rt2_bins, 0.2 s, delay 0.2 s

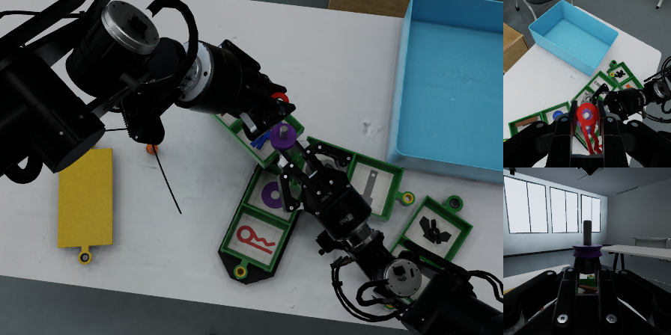R 431 -23 198, 66 72 19, 74 -67 0, 21. L 445 -8 337, 18 -63 -75, -88 -45 17, 26. Camera 174 -2 1019, 25 3 -97, 11 -99 0

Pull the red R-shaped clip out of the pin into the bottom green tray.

0 128 128 128 128 128 128 255 107 136 118 126 129 118 255
